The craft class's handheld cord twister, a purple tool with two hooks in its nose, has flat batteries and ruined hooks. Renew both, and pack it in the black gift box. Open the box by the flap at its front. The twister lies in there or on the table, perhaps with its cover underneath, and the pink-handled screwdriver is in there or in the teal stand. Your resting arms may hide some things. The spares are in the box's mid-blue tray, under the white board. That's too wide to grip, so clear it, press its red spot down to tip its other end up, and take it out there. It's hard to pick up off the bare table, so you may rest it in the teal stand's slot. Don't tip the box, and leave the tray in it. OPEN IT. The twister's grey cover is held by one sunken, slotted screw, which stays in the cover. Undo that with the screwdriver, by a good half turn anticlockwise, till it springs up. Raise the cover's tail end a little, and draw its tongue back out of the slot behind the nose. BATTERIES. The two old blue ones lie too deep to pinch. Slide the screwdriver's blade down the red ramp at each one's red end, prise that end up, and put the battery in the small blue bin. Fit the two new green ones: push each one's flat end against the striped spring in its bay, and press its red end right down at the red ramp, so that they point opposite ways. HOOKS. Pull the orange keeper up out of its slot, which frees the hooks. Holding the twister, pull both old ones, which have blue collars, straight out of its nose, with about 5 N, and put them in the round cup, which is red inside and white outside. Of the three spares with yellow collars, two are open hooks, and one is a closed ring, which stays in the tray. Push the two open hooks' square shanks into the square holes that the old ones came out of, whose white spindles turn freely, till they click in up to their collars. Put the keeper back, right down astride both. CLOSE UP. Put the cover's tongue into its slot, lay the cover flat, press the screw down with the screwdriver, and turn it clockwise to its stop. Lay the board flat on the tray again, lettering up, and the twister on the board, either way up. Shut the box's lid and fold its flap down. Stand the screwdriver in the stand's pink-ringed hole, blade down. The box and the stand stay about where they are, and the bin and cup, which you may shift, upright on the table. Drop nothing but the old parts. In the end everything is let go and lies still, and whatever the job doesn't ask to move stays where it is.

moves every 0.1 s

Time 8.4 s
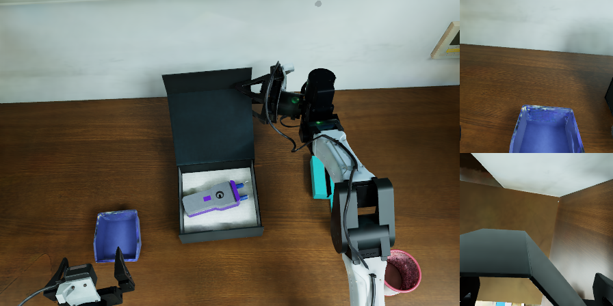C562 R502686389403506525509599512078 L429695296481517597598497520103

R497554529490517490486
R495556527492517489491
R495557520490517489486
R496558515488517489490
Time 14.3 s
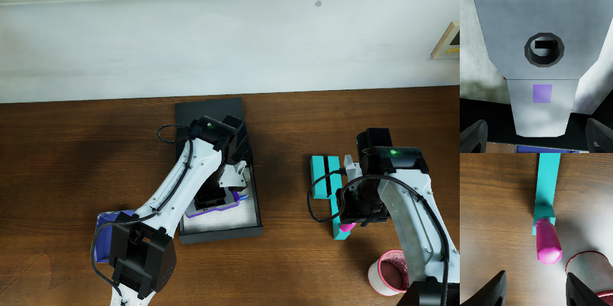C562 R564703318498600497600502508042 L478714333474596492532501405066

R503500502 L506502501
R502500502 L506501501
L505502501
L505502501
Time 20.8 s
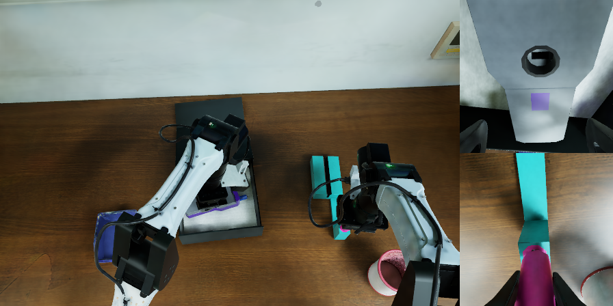C562 R566717318495600498599505489022 L479715333475597492531500405066

R501462509506500500490
R502454510507500500490
R502452509508500500490
R501457505505500500490
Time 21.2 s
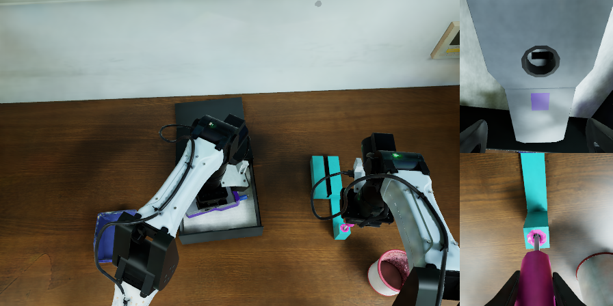C562 R566708318495600496599505489022 L479715333475597492531500405066

R501464500502500500490
R501474501
R501483502503500500490
R501487503504500500490
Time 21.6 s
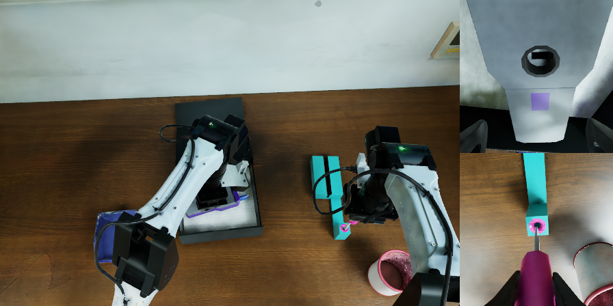C562 R566703318495600495599505489022 L479715333475597492531500405066

R501487503504500500490
R501488503504500500490
R501488503504500500490
R501489502504500500490
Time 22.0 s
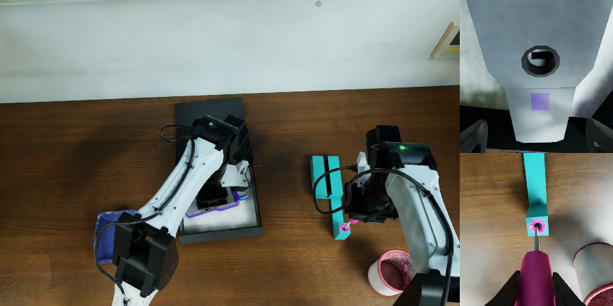C562 R566703318495600496599505489022 L479715333475597492531500405066

R501490501503500500490
R501492501
R501495501
hold
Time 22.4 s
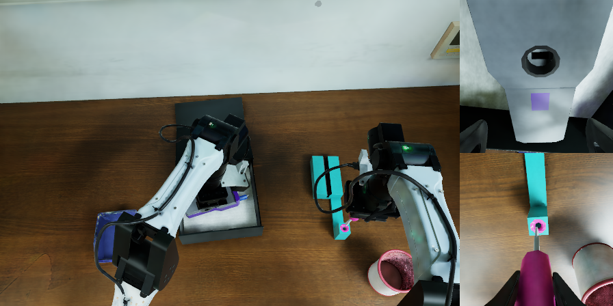C562 R566700319495600498599505489022 L479715333475597492531500405066

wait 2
R500505499
R500510500
R500514498
R500518497
R499522494
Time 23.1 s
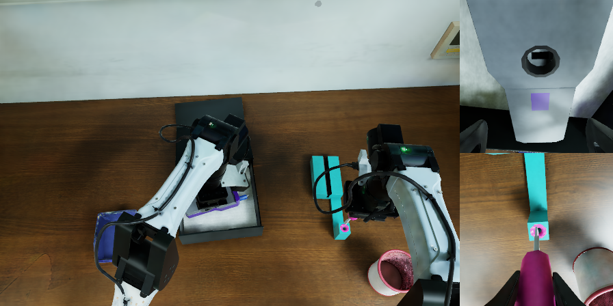C562 R566702320495600500599505490022 L479715333475597492531500405066

R499524494
R499527494
R500527493
R500531493496500500490
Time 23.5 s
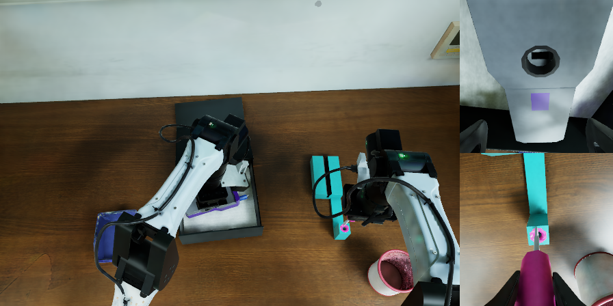C562 R566704319495600502599505490022 L479715333475597492531500405066

R500531494495500500490
R499535494494500501490
R500537495493500501490
R499540495493500501490
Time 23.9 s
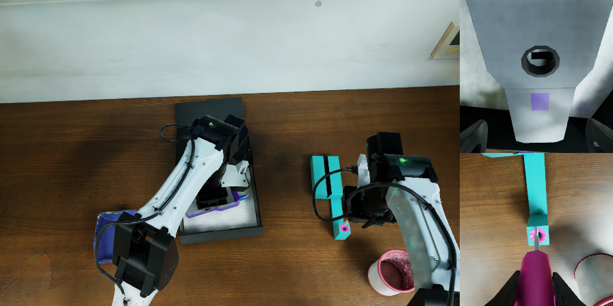C562 R566704319495600504599505490022 L479715333475597492531500405066

R499543495492500501490
R499546495491500501490
R499549495491500501490
R499548495491500501490
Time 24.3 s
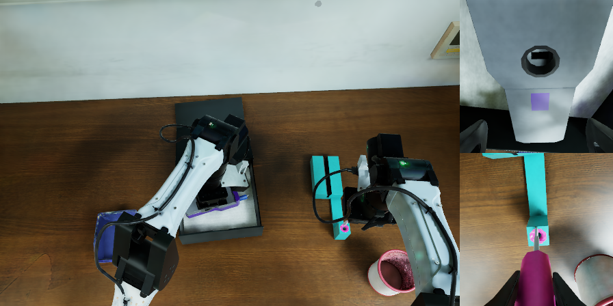C562 R566704319495600506599505490022 L479715333475597492531500405066

R499548495490500501490
R499548496489500501490
R499548496489500501490
R500548496489500501490
R500548496489500501490
R500548496489500501490
R499548496489500501490
R499548496489500501490
R499548496489500501490
R500548496489500501490
R500548496489500501490
R500548496489500501490
R500500500500500500490
hold
R500498501
R500498502
R500496502
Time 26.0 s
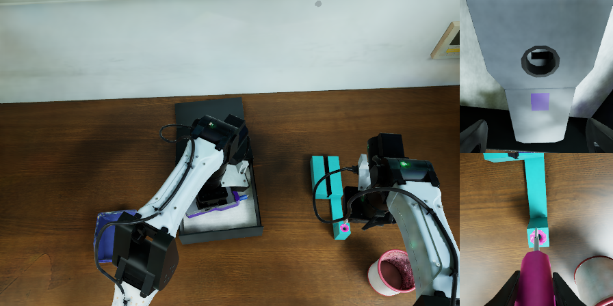C562 R566703320496600508599505490022 L479715333475597492531500405066

R500495500
R501496497497500500490
R501497495496500500490
R501499498
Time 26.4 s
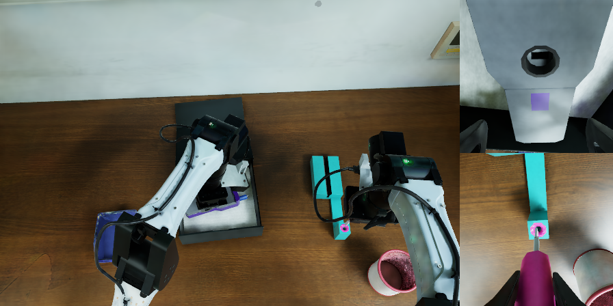C562 R566701318495600505599505490022 L479715333475597492531500405066

R501502500
R501503501
R501503501
R501504501
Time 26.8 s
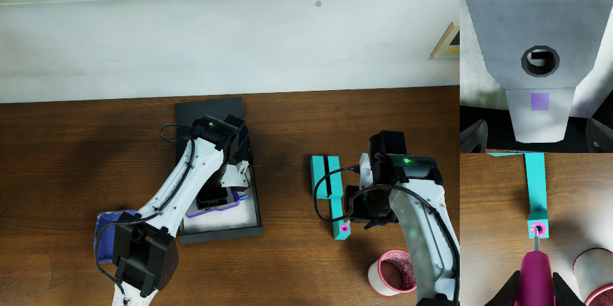C562 R566701318495600505599505490022 L479715333475597492531500405066

R501504500
R501504500
R500504500
R500504500
R500503500
hold
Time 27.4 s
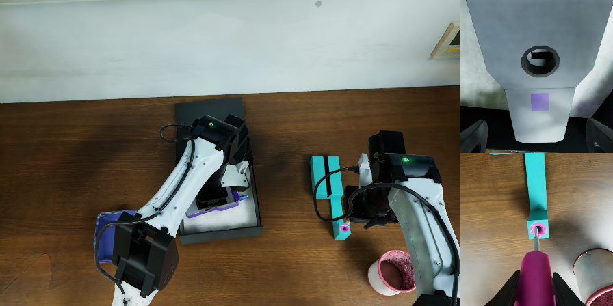C562 R566701318495600504599505490022 L479715333475597492531500405066

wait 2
R501503498
R501505496
R501505495
R501505495
R501505495
R501505495
R501505495
R501504496
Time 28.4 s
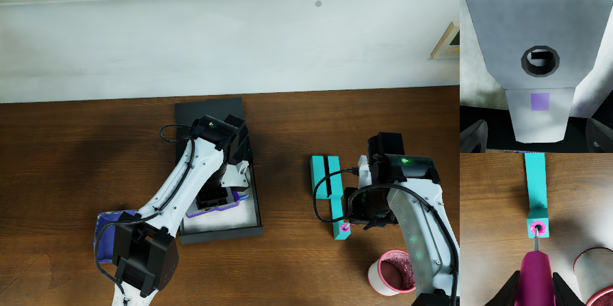C562 R566702318495600503599505490022 L479715333475597492531500405066

R501501497
hold
R501498499
R501498500
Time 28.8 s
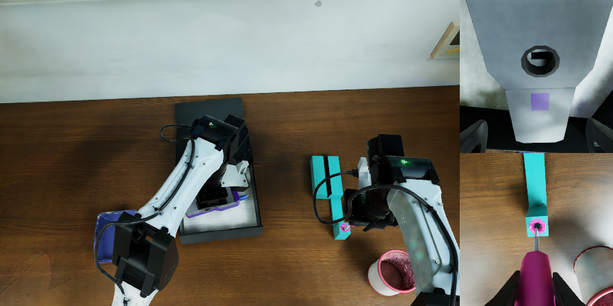C562 R566704317495600502599505490022 L479715333475597492531500405066

R500497500
R500497500
R500497500
hold
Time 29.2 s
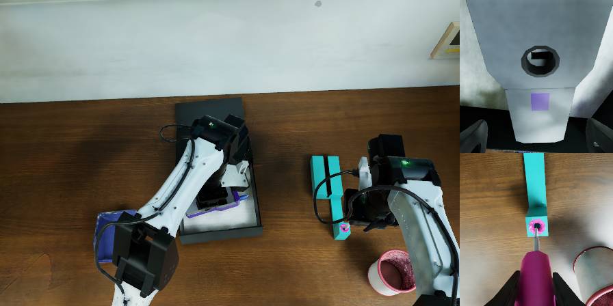C562 R566703317495600503599505490022 L479715333475597492531500405066

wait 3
R500503501
R500506501
R500507501
R500508500
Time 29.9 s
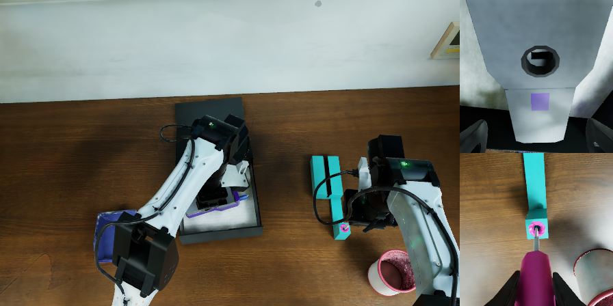C562 R566704317495600504599505490022 L479715333475597492531500405066

R501509500
R501509500
R500507500
R500505500
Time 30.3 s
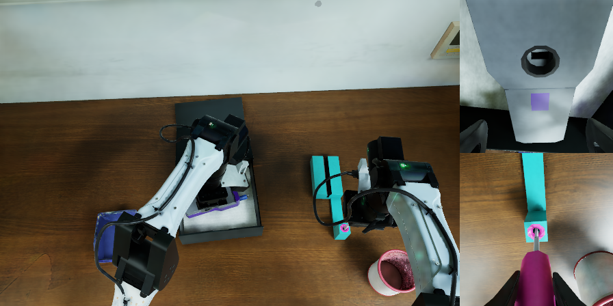C562 R567705317495600504599505490022 L479715333475597492531500405066

R500505500
R500505500
R500505500
R500504500
R500504500
R500504500
R500503500
R500503500
R500503500
hold
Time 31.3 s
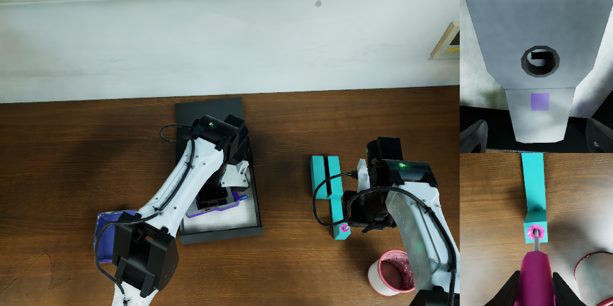C562 R567706317495600503599505490022 L479715333475597492531500405066

hold
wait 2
R500506501499500500490
R500513501498500501490
R500512500
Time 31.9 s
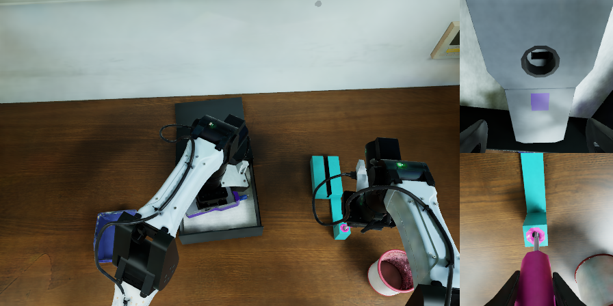C562 R567709318495600502599505490022 L479715333475597492531500405066

R500512500498500500490
R500510500498500500490
R500512500
R500508500
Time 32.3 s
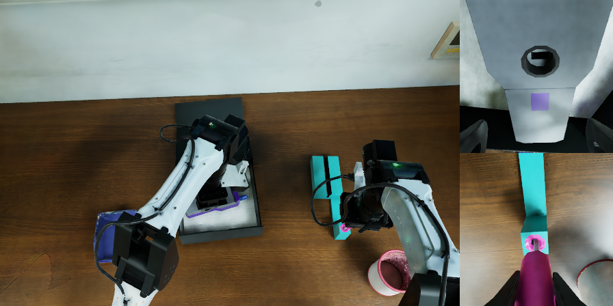C562 R567712318495600500599505490022 L479715333475597492531500405066

R500507500498500500490
R500507500
R500508501
R500508501498500500490
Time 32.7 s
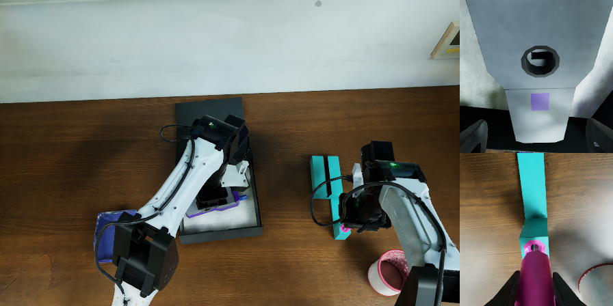C562 R567715318495600499599505490022 L479715333475597492531500405066

R499507500
R499504500
R499501500
hold
hold
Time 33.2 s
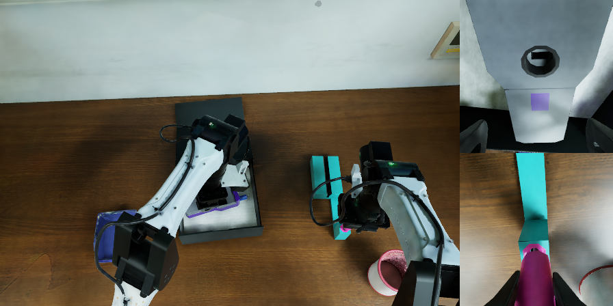C562 R567716318494600498599505490022 L479715333475597492531500405066

R499500500500500500514 L499497498
R499500500500500500512 L498494496
R499500500500500500509 L499499496
L500502498
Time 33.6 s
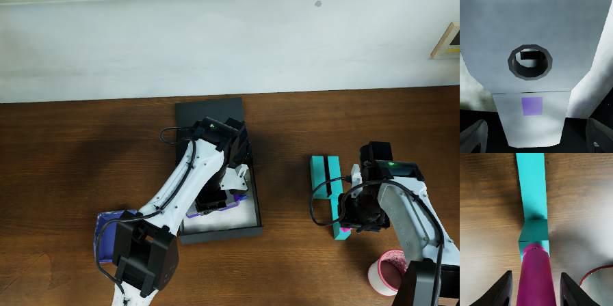C562 R567716318494600498599505490033 L479717332474596489531497405066

R500500500499515500500 L502504499503501499500
R500500500499527500500 L502501500504501498500
R500500500499528500500 L502493500504501498500
R500500500499526500500 L504488502504501498500
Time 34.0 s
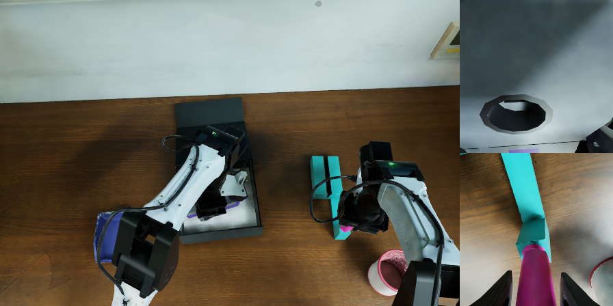C562 R567716318494600498596505471033 L478724330473595487531496405066

R500500500499523500500 L505488505505501497500
R500500500499521500500 L506490505505501497500
R500500500499521500500 L505492505504500498500
R500500500499520500500 L505493504504501498500
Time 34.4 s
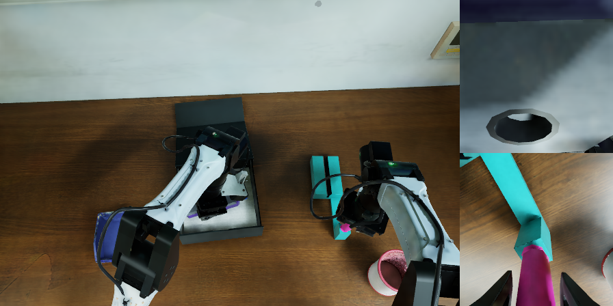C562 R567716319494600498588504453033 L479724331474596489530497405066

R500500500499518500500 L505494504504501498500
R500500500500513500500 L504494503503501498500
R500500500500508500500 L503492501
R499500499500505500500 L503491502
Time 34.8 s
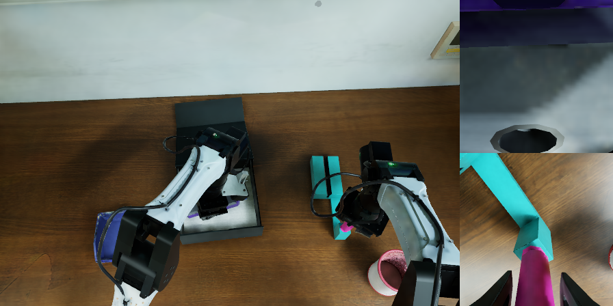C562 R567716319494600498582504443033 L479725332474596489530498405066

R499500499500503500500 L503491502
L503491502
L503491502
L503491502
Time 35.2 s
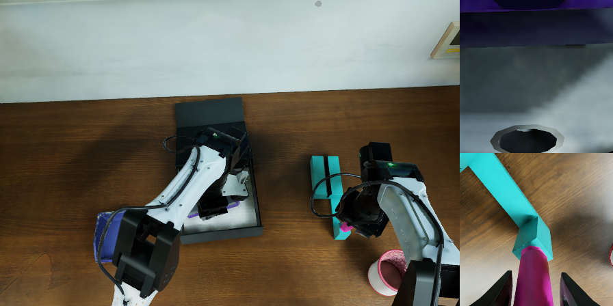C562 R567716318494600498581503442033 L479725332474596490530498405066

L502492502
L501492501
L500494501
L500497501
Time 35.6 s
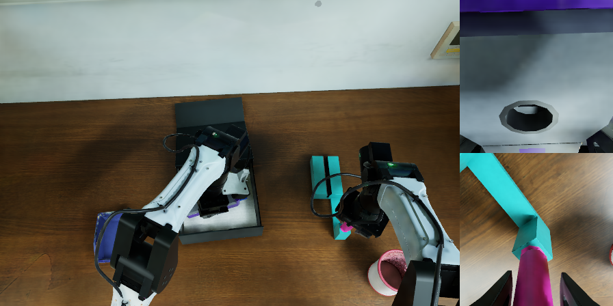C562 R567717318494600498581503441033 L480723332475597492530499404066

hold
hold
hold
R501499501500500500476 L500501500500500501467
R500499501500500500476 L500501500500500500467
